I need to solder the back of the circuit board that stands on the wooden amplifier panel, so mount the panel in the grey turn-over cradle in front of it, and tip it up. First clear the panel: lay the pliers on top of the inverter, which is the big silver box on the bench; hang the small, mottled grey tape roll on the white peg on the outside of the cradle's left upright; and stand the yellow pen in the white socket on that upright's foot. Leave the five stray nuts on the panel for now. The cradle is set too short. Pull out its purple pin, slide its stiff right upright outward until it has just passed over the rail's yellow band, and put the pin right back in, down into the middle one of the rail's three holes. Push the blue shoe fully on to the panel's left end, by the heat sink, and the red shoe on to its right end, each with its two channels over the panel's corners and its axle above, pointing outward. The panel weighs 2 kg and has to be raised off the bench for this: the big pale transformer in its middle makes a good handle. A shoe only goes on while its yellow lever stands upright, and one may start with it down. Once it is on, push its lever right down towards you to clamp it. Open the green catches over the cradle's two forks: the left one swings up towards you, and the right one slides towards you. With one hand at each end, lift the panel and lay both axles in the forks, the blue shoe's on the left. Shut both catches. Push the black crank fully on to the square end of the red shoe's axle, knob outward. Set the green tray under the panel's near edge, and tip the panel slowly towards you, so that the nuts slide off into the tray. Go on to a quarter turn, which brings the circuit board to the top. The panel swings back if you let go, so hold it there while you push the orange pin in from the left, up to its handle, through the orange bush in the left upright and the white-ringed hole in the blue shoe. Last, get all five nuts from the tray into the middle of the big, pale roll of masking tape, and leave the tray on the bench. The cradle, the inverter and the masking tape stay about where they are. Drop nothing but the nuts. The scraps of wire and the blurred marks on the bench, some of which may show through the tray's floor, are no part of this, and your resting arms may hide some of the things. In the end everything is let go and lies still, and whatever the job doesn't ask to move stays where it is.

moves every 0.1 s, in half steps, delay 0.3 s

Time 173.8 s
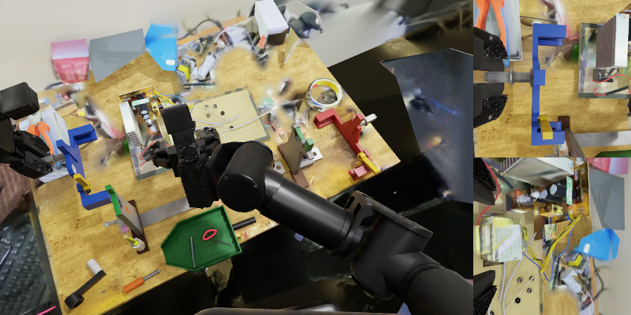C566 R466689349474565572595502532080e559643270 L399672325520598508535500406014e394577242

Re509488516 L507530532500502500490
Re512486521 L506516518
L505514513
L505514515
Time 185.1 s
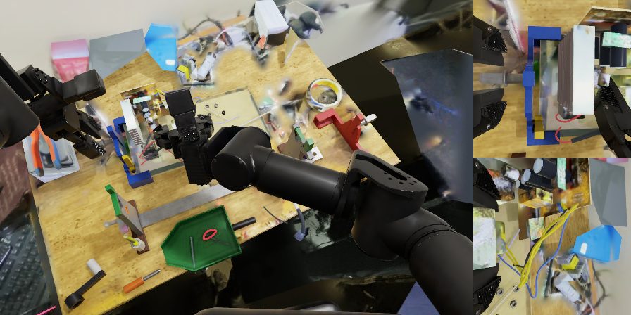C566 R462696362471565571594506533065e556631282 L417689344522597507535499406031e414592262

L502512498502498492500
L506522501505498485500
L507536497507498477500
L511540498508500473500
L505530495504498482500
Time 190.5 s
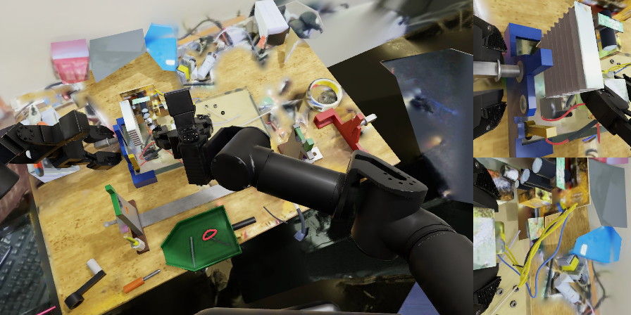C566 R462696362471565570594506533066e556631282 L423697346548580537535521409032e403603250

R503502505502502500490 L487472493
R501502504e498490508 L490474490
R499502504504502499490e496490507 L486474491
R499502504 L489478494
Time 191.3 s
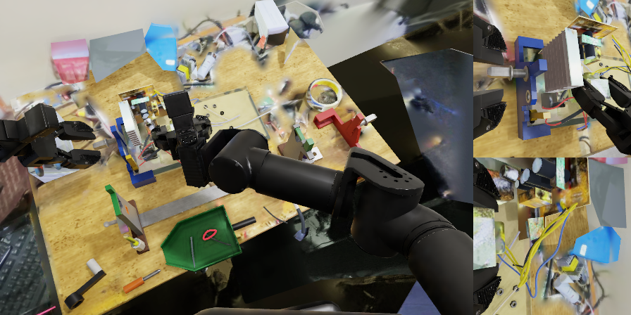C566 R461696362471564572594506533066e555630283 L417684341548579537535522409032e395594242

R503510503
R504514501
R504518499
R505518497
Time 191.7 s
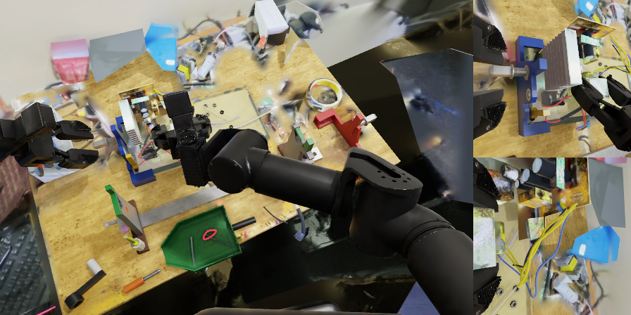C566 R461696363471563572594506532066e554629283 L416683340548579537535522409032e394593241

R507518495
R508518493
R508518493
R508518493
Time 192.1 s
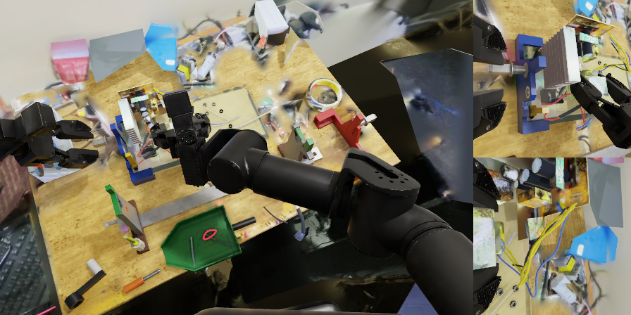C566 R461696364471562573595506532066e553630283 L416683341548579537534522409032e394593241

R508518493
R508518493
R508518493
R508518493
R508518493 L506498499494490501493
R508518493 L514498501487482501493
R508518493 L534490505486476499484
R508518493 L540490505484472501487
R508518493 L548488504484472501483
R508518493 L546486506485474501489
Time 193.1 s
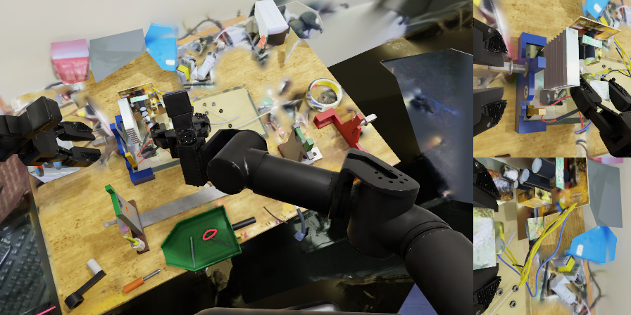C566 R460696364471562573594506532066e553630283 L418683341544582536543516411025e394591241

R508518491 L534490505490482500494
R510518492 L526492504494484499493
R510518492 L522494503494484501495
R508518491 L524494501494486501500
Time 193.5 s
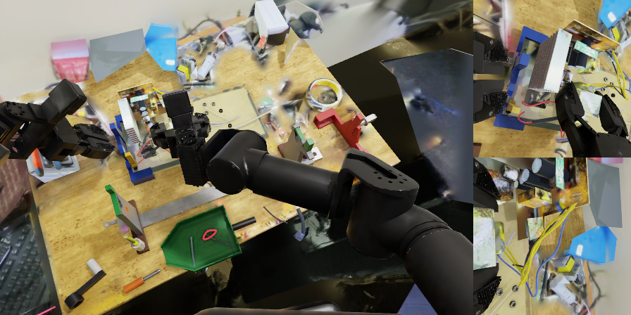C566 R460696364471562573595507532066e553630283 L425682341536587534560507420006e396587244

R508518491 L522494505494488499500
R508518491 L514496501496492499500
R508518491 L511496504496490501500
R508518491 L514496503494488501500
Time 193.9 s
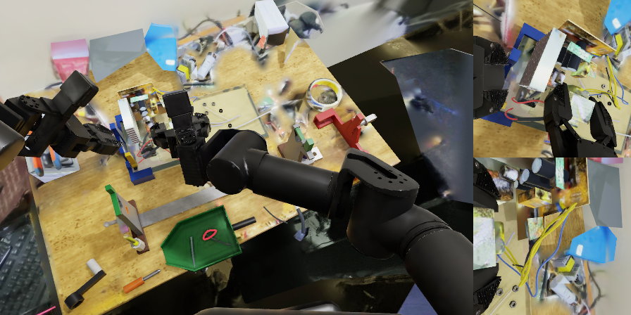C566 R460696364471562573594507532066e553630283 L429681342532589534568504427000e397586247

R508516493 L516494503496488499500
R508516493 L510496502498490500500
R508514493 L506500499
R508514493 L506500499
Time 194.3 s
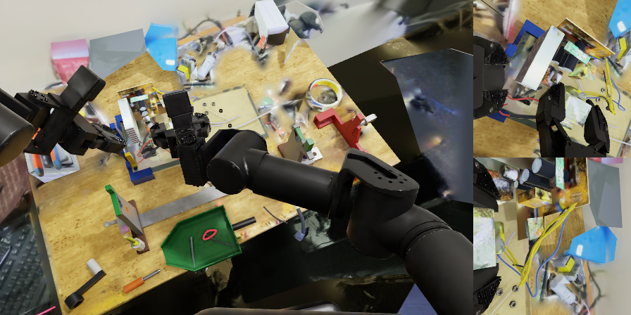C566 R460696364471562573594507532066e553630283 L432680342528590533574501433000e399585249

R508514493
R508514493
R508514493
R508514493
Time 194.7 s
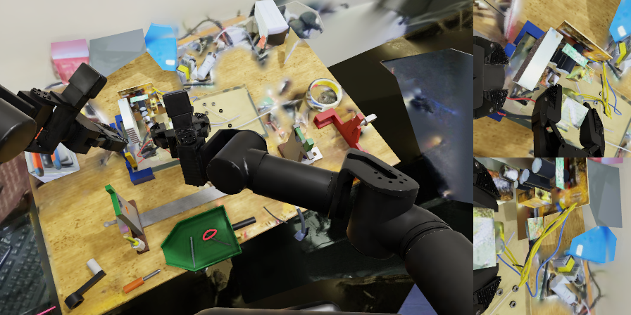C566 R460696364471562573594507532066e553630283 L432680342527590533576501435000e400585250

R508514493
R507514495
R507514495
R505514495498500498518 L500520498
R507514495498500498518 L501538496500498500500
R507512495498500498516 L504530482
R504502501500500498509 L509512469496500499500
L512502462495502497500
L512500464
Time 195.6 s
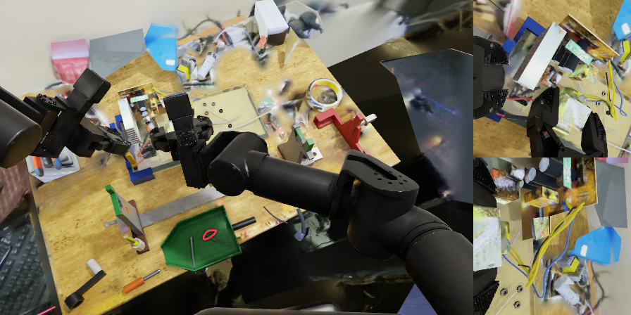C566 R461698363471562572594506533077e553630282 L433684342527590534577501436000e400587250

R503498503 L510506463497502495500
R503498503 L512510462495504493500
R503498503 L512520462493504492500
R503498503e500490508 L512528462491504494500
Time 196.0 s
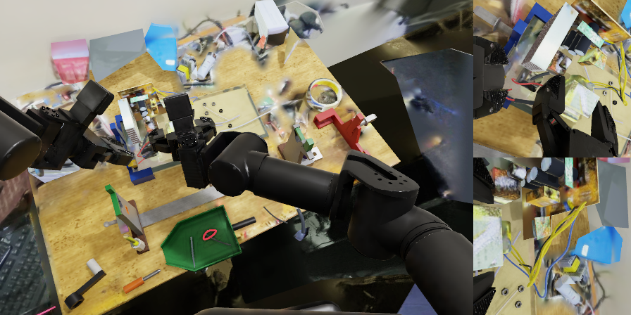C566 R461698363471563572594506533083e553630282 L436684335529590532576498435000e397587246

R503500503e500488510 L510532465491506494500
R501498504 L512542462490506492500
R510478484 L507544469489504494500
R518460463 L503544476491504494500
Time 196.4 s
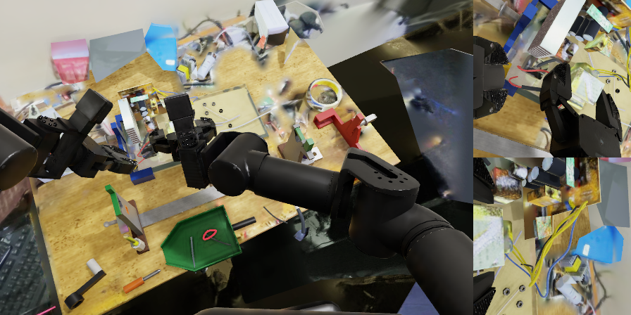C566 R461698362471563572594506533083e554629283 L438686330534590529574493433000e396588244

R507468467 L501530486495504497500
R512464472 L498516491
R532454474 L496514489
R536444475 L494512489
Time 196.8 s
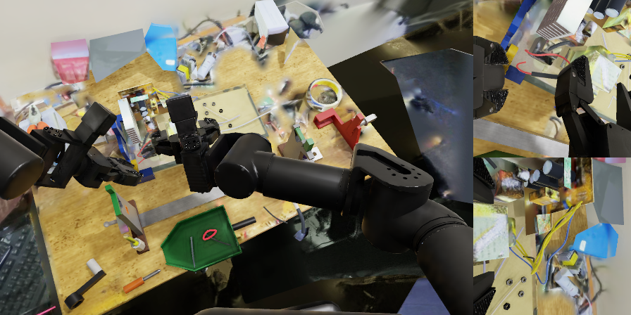C566 R464694359472562573595505532083e560629285 L440693326540589523571486431000e396590244

R539446480500500502491 L494500489
R547448490500500502491 L494486489
R553448499502500500493 L496476491
R529464500 L498480500
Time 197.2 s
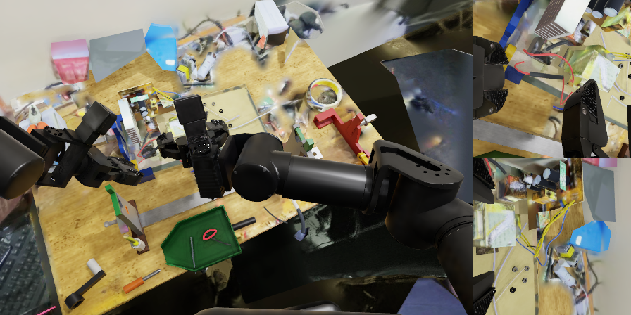C566 R470686353472563572595505532082e570628286 L440693326540589523571486431000e396591245

R531468499500498502494 L500476502
R548464494500498500495 L498470500
R563454501 L500464502
R531470497e535496491 L500478502
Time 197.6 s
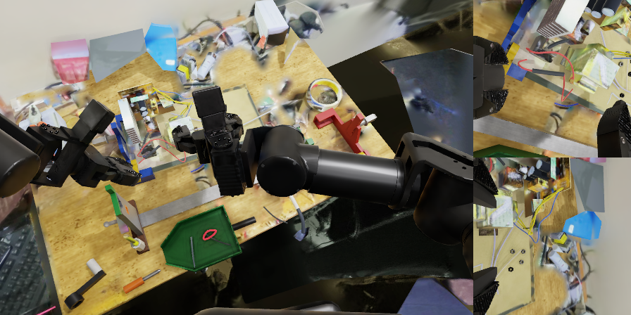C566 R479678352472563572594505532074e580625287 L440690324540589521571485431000e396589244

R535474499500498500494e537496490 L498490502
R552472495500496500495
R567462500
R535476497
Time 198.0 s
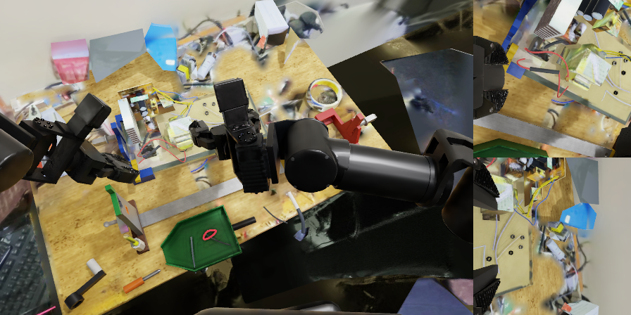C566 R489672351471563572594505533069e590623286 L440685325540589521571485431000e395587243

R535478497500496500494
R553476493498496498495
R571466501502498498500
R537476500
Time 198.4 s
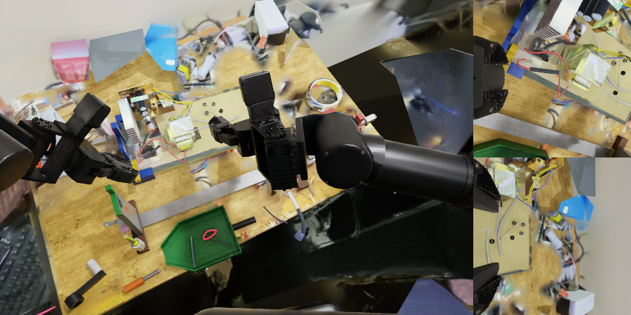C566 R499667351470563572594504535064e600619284 L440685325540589521571485431000e395586243

R541482499500498500494e535490479
R555482493500496500495e547482471
R572476499
R540484496500498498500
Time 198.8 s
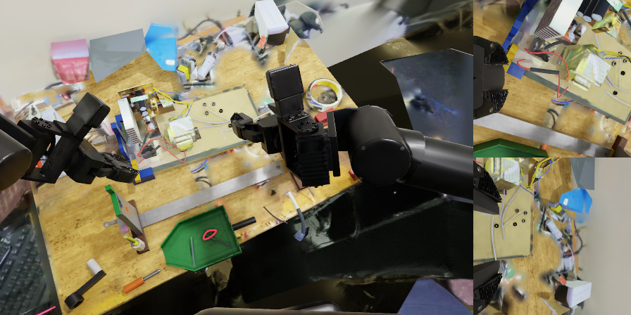C566 R510662350469563571593503537060e610614280 L440685325540589521571485431000e395586243

R540488496500498498494
R556486496500496500494
R574484500
R543488499
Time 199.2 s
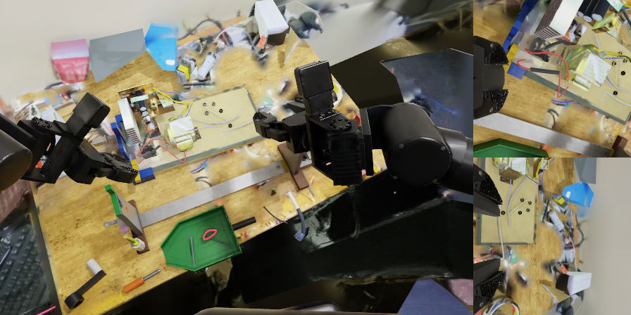C566 R520659349468564571592503539055e620609275 L440685325540589521571485431000e395586243

R544492497500498498495
R557494494500496498495
R576494498502498498500
R543496499
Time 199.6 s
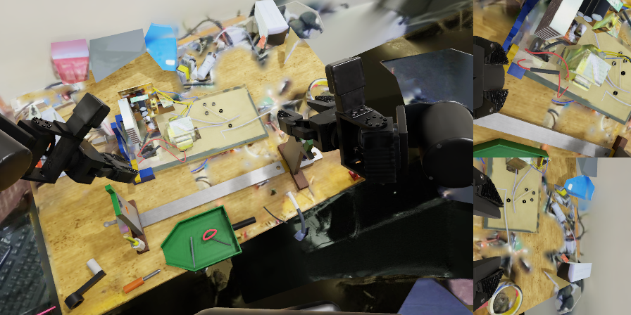C566 R531657348467564570591502541050e628602269 L440685325540589521571485431000e395586243

R545500500500498498500
R558502496
R578504500501498496500
R544504497
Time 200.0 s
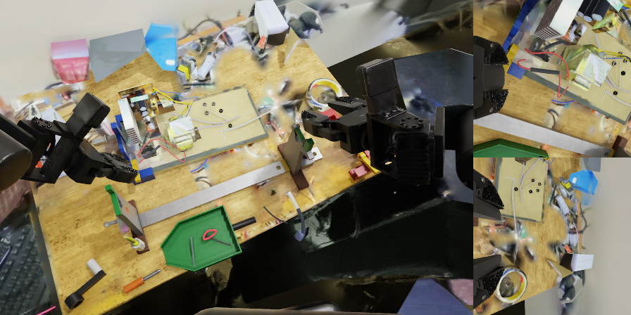C566 R543657347466564569590502543046e635595261 L440685325540589521571485431000e395586243

R544512497
R558518496
R575526496500500498500
R547518498
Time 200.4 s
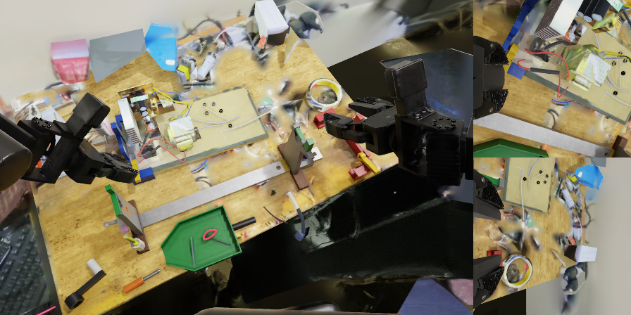C566 R554657347465564569589500545046e639587254 L440685325540589521571485431000e395586243

R544526497
R547532498
R556538498
R544530497
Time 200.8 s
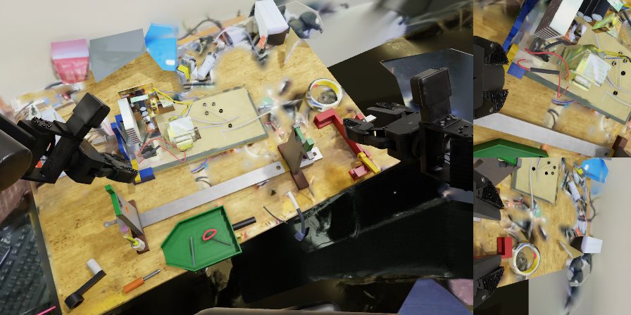C566 R564661346465564569589500546046e641582248 L440685325540589521571485431000e395586243

R527516500
R520516500
R518516502
R522520501
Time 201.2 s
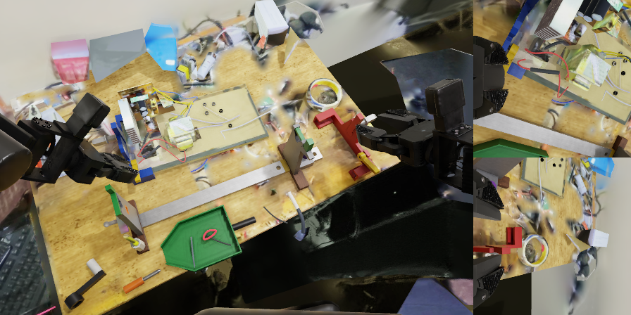C566 R572666345465564568589500545046e642580246 L440685325540589521571485431000e395586243

R518516502
R516512501
R514510501
R512510501
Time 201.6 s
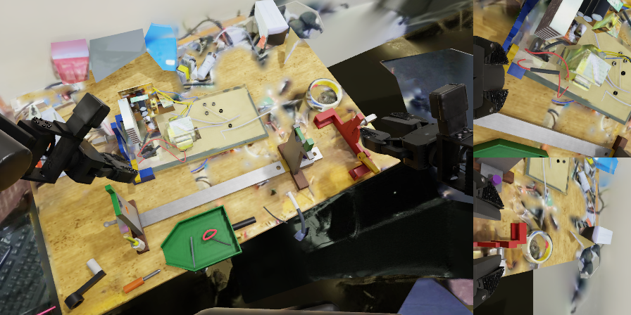C566 R575670345465564569589500545046e642580245 L440685325540589521571485431000e395586243

R512510501
R512510501
R510506502
R506504501
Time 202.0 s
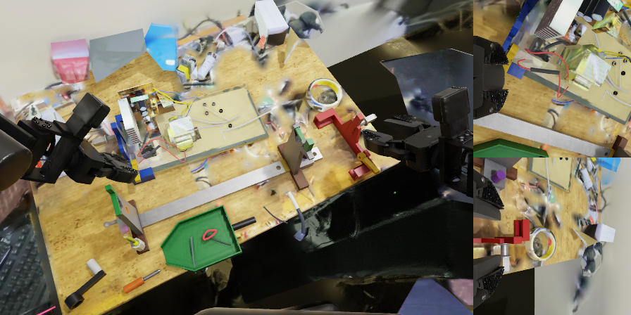C566 R577672345465564569589500545046e642580245 L440685325540589521571485431000e395586243

R503500503
R503500503
R503500503
R503500503
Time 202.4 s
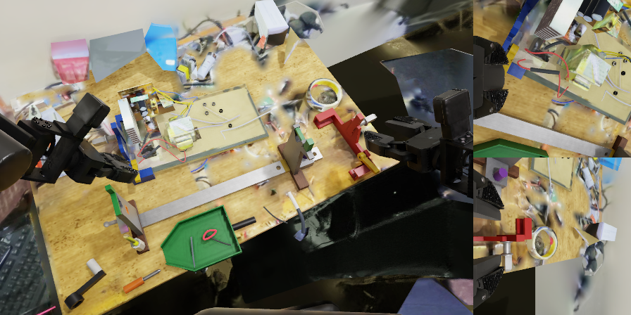C566 R578673345465564569589500545046e642580245 L440685325540589521571485431000e395586243

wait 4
R493512513 L510472500506498501500
R486524528 L518444500512496503500
R489520524 L520444502512496501500
R493516525 L524446501514496501500
R490520528 L529440498516496503500
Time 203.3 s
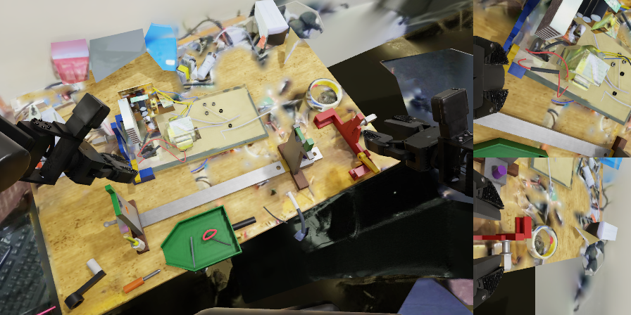C566 R577674346465564568589500545046e642582247 L440682324538589524572488431000e394585241

R485522530 L535428499518496502500
R493514521 L524448501512498501500
R493512521 L533458499514496501500
R491518525500498500500 L546454498522494505500
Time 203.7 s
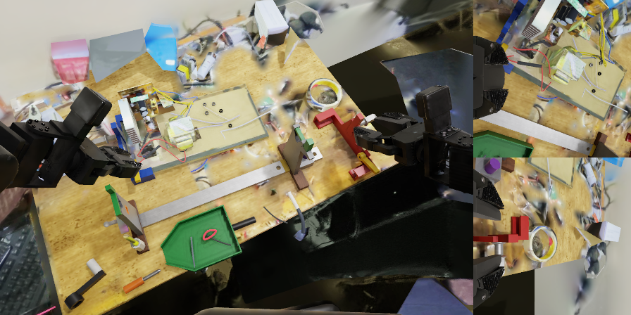C566 R575679351465564568589500545046e640589251 L445670324535587535574496433000e391582236

R486520528 L559446494523494505500
R496510518500500500460 L564460496525494505500
R498502508500500500460 L573476493528494504500
R502498502500500500464 L564490489522494503500
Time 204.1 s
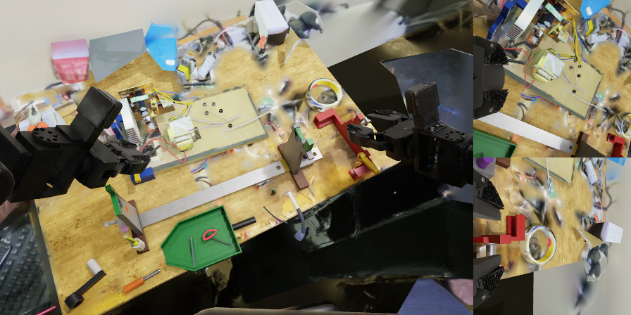C566 R573683356464564568589500546046e638593254 L452661324531583547577507437000e389581232

R500498502500500500483 L566504488520494504500
R500498502502500500489 L572512491523492505500
R500498502502500500489 L571522483520496504500
R500498502500502500489 L567528486519496506500
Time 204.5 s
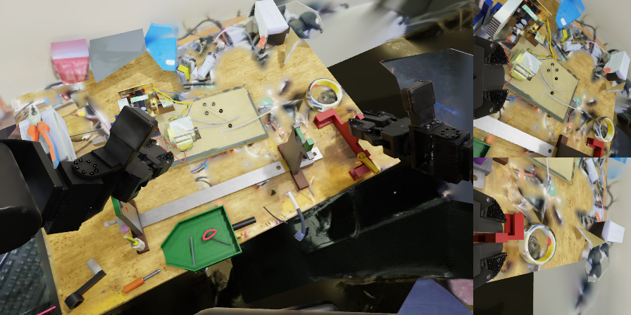C566 R572684357464564568589500546012e637595256 L464655324524573564580522445000e390583233

L568532490523492507500
L571536485520494504500
L569540482520494504500
L568538488523492507500
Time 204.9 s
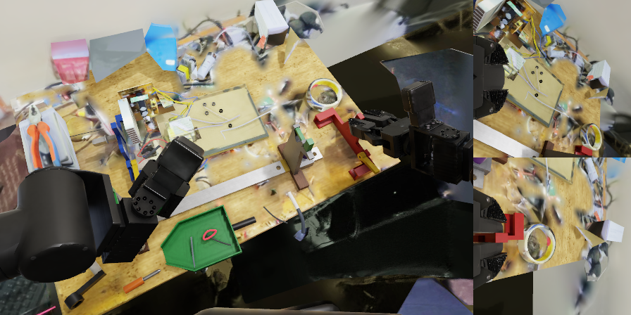C566 R573684357465564568589500546012e637595255 L476658324515561578582536455000e395590242

L563540485517494506500
R498468500 L560536486519492506500
R498438500 L561530493527488508500
R498440508 L552528489517494506500
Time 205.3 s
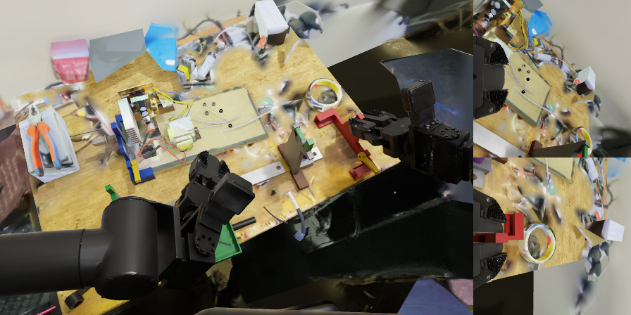C566 R573684357465564568589500546012e638595255 L489664322508548588582547467000e406603252

R492440510503498503490 L533520489511496504500
R490436508 L521506496514494503500e535550491
R489420514503500503490 L528508494514494503500e531586460
R491442512 L517508496508494502500
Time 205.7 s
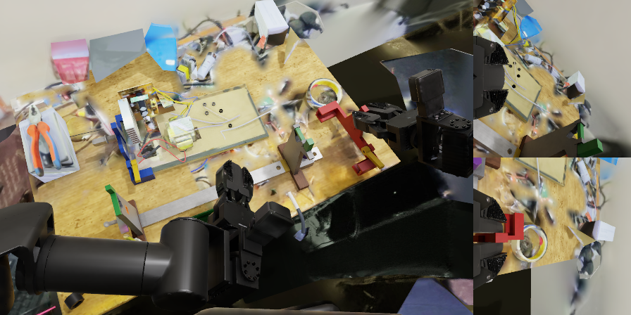C566 R572675357465564568589501546012e639591254 L499668321500534594581555480000e420616258

R489446512503502505490 L508508493
R485438511501502506490
R482422519503500505490 Le499526475
R488442516 Le498530471
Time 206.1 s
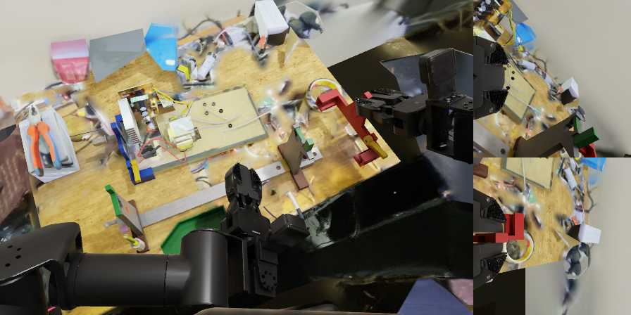C566 R570664358463564568589502546012e640587253 L503669320496526596580558487000e425626254

R485446513503502505490 L498504498
R477440511501502506490
R470424516505500507490 Le501520478
R481444514505500505490 Le500526471
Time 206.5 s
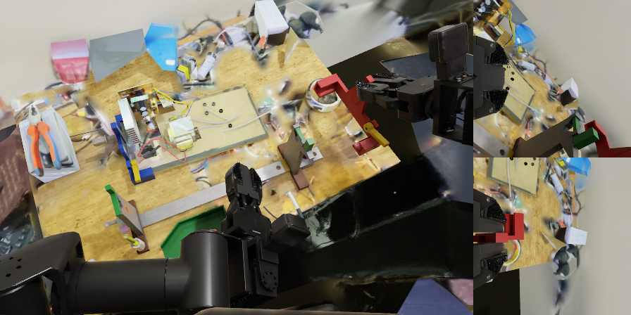C566 R567652361462562569589505545012e640585253 L503669321496526597580558488000e425630250

R477450511503502507490 L501502496
R467444509500502508490
R462428516504502511490
R479450514503502507490 Le502524472
